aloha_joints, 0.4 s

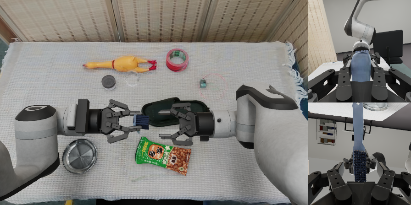R joints 22 18 -29 -135 85 79 -24, 451 -43 238, -6 100 -2, -99 -6 -12, 64. L joints -18 5 24 -143 -89 89 111, 445 37 274, 7 -100 -4, -99 -7 -14, 32. Camera 224 -29 893, 42 2 -91, 6 -100 0
[-0.318, 0.091, 0.414, -2.502, -1.558, 1.561, 1.938, 0.38, 0.391, 0.315, -0.515, -2.348, 1.489, 1.378, -0.411, 0.75]

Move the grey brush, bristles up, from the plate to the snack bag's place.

[-0.323, 0.110, 0.404, -2.490, -1.575, 1.526, 1.934, 0.00, 0.377, 0.349, -0.505, -2.332, 1.511, 1.350, -0.433, 0.75]
